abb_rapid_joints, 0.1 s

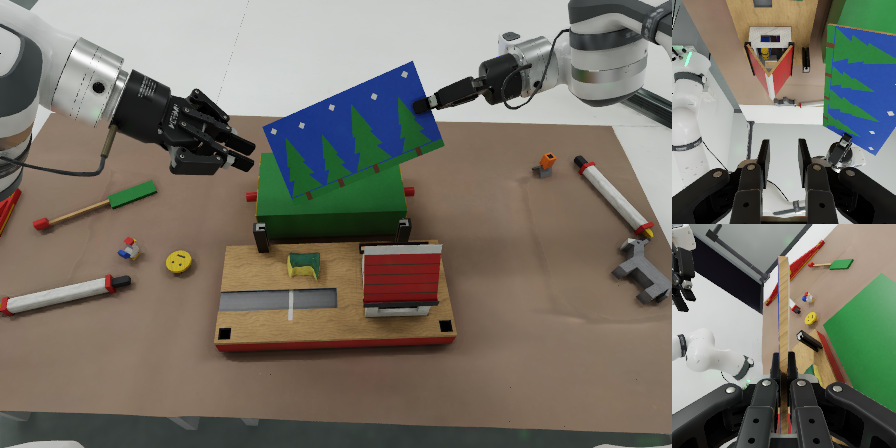R joints -29 24 36 -91 59 94 -60, 601 -135 330, -20 94 -27, 67 -7 -74, 7. L joints 10 -32 -19 -128 -64 99 -87, 407 130 400, 6 -79 -61, 100 7 0, 28. Camera -2 -10 827, 57 2 -82, 4 -100 0
T_ROB_R: MoveAbsJ [-29.3,23.6,36.4,-91.4,59.4,94.3,-59.7], vmax, fine, tool0;
T_ROB_R: g_MoveTo 6.8;
T_ROB_L: MoveAbsJ [10.1,-32.2,-19.4,-128.4,-63.8,98.8,-86.7], vmax, fine, tool0;
T_ROB_L: g_MoveTo 28.5;

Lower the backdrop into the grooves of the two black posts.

T_ROB_R: MoveAbsJ [-29.8,17.2,37.1,-91.0,57.1,92.9,-63.5], vmax, fine, tool0;
T_ROB_R: g_MoveTo 0.0;
T_ROB_L: MoveAbsJ [10.1,-32.2,-19.4,-128.4,-63.8,98.9,-86.7], vmax, fine, tool0;
T_ROB_L: g_MoveTo 27.4;
